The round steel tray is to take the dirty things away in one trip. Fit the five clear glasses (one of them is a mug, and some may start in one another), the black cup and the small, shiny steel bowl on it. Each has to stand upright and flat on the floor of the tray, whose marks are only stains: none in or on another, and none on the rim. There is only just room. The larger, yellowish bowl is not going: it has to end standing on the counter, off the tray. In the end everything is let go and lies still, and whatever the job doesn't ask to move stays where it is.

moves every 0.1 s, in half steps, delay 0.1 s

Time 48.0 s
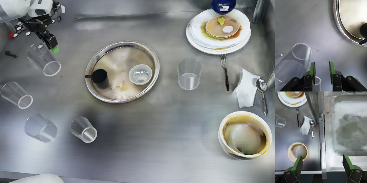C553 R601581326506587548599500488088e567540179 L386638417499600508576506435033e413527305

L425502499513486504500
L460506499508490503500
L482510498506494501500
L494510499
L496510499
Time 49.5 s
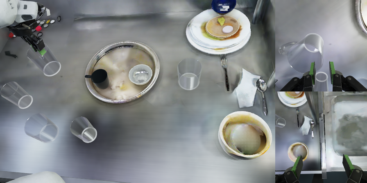C553 R601581326506587548599500488088e567540179 L376639418496599513580511441033e410527304

L500494498
L500494498
L500496498
L500498496
L500500496
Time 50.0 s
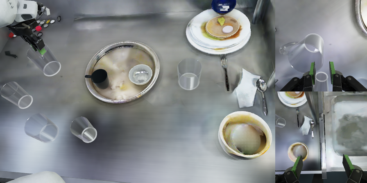C553 R601581326506587548599500488088e567540179 L376638418496599514580512441033e410527304

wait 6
L498506502
L496514502
L495530507
L493544509
L494556515
L493564521
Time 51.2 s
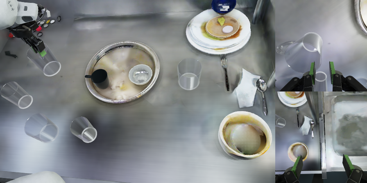C553 R601581326506587548599500488088e567540179 L376641416496599513580511441033e410527305

L493562523
L493554523
L493538521
L492524519
L492516519
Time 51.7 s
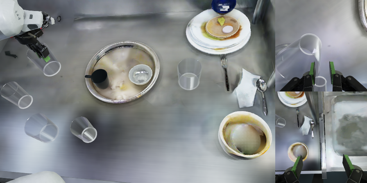C553 R601581326506587548599500488088e567540179 L376649417497599512580510441033e409529307

L492512519
L492512519
L492512519
L494512517502502500467
L494510517500500500467
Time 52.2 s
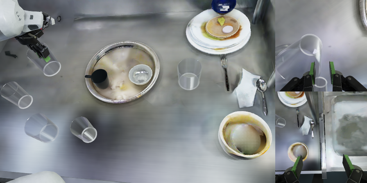C553 R601581326506587548599500488088e567540179 L376649417496599513580511441033e409530308

L496506513500500500467
L495502511500500500481
L499502504500500500492
L500500500498502500492
L500500498498502500492
